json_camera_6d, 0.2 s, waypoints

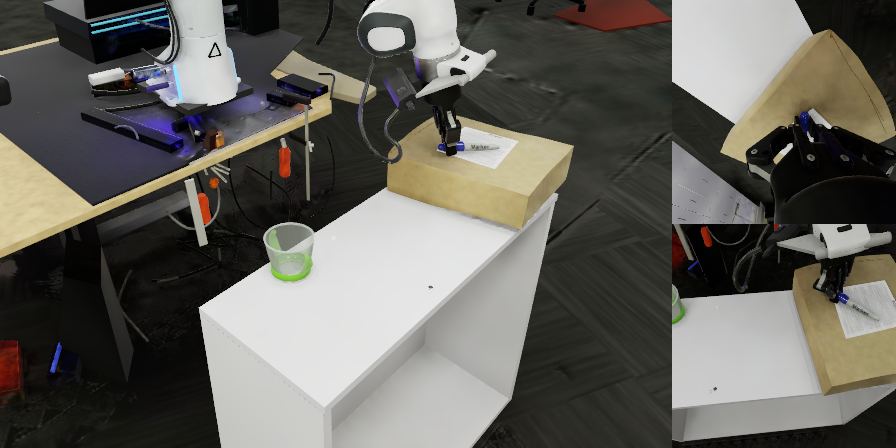R 233 -158 1338, 21 78 58, -14 -57 81, 18. Camera 726, 0 -83 -56
{"arm": {"position": [0.233, -0.158, 1.338], "rotation": [-0.967, 0.255, 0.011, -0.140, -0.566, 0.812], "gripper": 0.018}}

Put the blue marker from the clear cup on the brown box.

{"arm": {"position": [0.233, -0.158, 1.339], "rotation": [-0.966, 0.257, 0.015, -0.136, -0.557, 0.819], "gripper": 0.037}}
